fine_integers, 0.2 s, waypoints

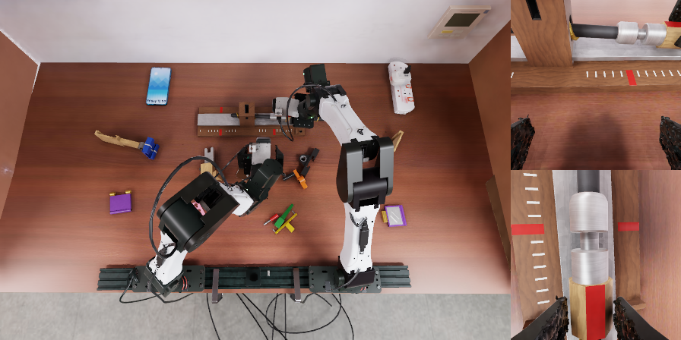R 506 -116 56, 27 31 -91, 96 -4 28, 29. L 396 -15 40, 90 -7 -43, -5 -100 4, 88. Camera 38 5 903, 31 0 -95, 0 -100 0
50641,-11605,5609,-21433,-21600,-6617,2874,39641,-1518,3972,26060,-341,16353,8798

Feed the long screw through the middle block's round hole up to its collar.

50354,-10269,6738,-21269,-21974,-6355,0,39636,-1501,3967,26066,-333,16362,8800
